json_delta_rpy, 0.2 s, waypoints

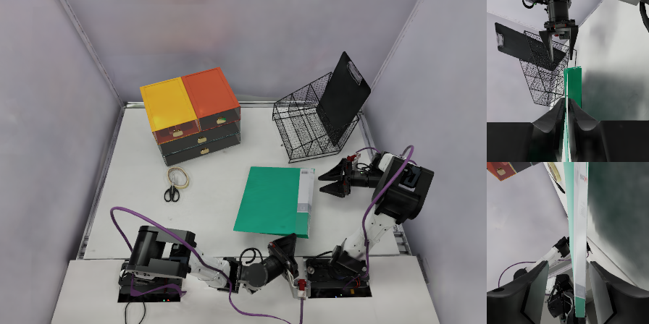R 274 -283 120, 29 88 -37, -39 -24 -89, 48. L 67 -149 159, 51 -86 -5, -37 -17 -91, 2. Camera -162 9 970, 53 -1 -85, -2 -100 0

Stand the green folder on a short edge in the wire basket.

{"right": {"position": {"x": -0.1, "y": 0.0, "z": 0.0}}, "left": {"position": {"x": 0.9, "y": 6.0, "z": 17.6}, "rotation": {"roll": -3.9, "pitch": 2.9, "yaw": 0.8}, "grip": 0.00}}
